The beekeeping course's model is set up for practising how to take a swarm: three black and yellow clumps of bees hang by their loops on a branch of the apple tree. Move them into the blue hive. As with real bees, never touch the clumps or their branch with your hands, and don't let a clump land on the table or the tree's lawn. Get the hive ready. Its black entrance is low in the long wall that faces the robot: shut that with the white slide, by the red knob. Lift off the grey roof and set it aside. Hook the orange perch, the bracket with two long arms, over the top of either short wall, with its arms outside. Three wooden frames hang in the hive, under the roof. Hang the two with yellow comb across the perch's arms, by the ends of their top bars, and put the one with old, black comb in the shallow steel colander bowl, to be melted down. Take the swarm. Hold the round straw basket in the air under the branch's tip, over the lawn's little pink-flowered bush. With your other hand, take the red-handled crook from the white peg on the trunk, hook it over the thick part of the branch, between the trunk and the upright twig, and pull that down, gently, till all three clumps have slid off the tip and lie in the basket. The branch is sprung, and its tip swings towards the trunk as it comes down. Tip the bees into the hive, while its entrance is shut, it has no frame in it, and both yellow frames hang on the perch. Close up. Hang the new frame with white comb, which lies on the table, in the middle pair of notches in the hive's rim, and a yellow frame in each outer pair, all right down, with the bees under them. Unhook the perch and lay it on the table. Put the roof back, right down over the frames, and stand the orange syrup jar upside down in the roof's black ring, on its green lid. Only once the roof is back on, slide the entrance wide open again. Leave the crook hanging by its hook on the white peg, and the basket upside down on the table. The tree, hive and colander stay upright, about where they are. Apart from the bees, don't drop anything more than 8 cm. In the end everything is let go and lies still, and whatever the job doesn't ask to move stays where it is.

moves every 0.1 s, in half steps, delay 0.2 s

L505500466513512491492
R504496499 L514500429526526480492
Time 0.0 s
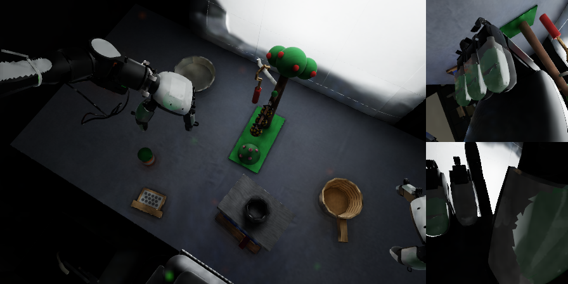C568 R593639265471591528481524405095 L471664328486584447597521507095

R506496500 L512496391525530478485
R504496501 L508494384523530477488
R504498501 L505494385525530476483
R504498499 L507496388525528476487
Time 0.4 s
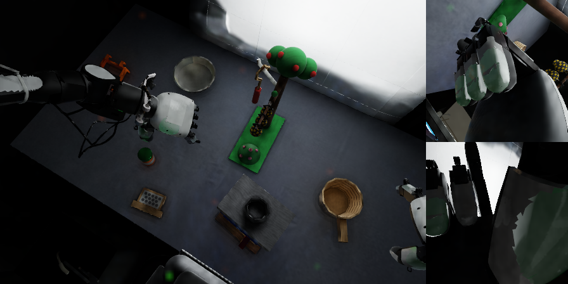C568 R593639265471591528481523405095 L475665315491596473599506487083

R504498501 L512498385523528477482
L519500387523530477488
L531504390525532476486
L539508392525532476491
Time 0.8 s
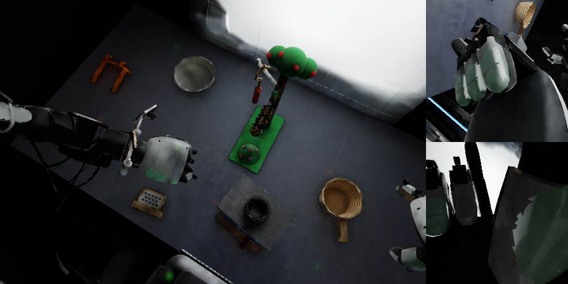C568 R593639265471591528481523405095 L477664297504600500594497465063

L549512393522534475492
L556514397521534477495
L565516402524534475493
L571518404524534475495
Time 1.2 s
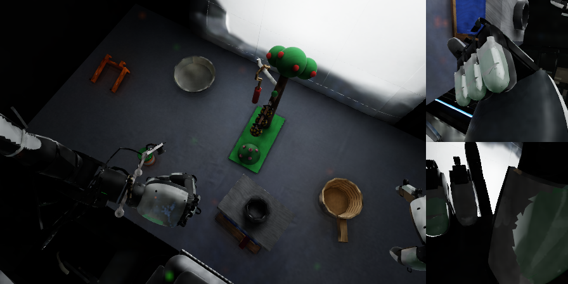C568 R593639265471591528481523405095 L486664282524595522581493442053

L575518403524536475493
L579516404524536474495
L577516410524534475494
L574516415523534477495
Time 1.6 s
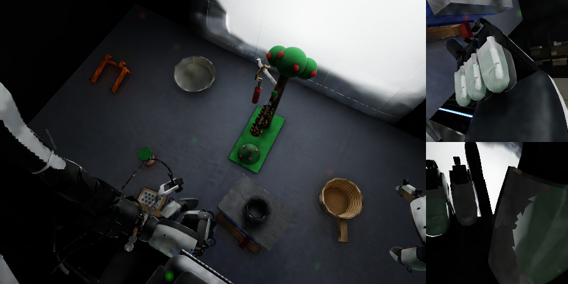C568 R593639265471591528481523405095 L499666268545582535564498423047

L546510440510520486500
L522504467499508496500
L508502486
L505498495
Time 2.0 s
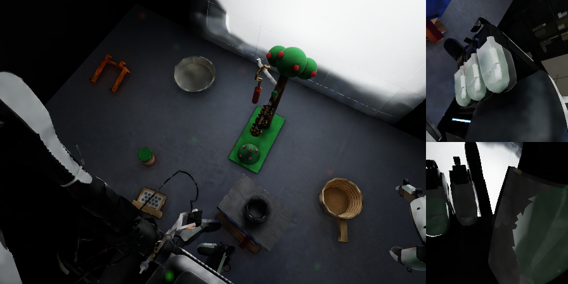C568 R593639265471591528481523405095 L507668257558573536551502414043

L503500497
hold
L530508483
L557516468
L558534473
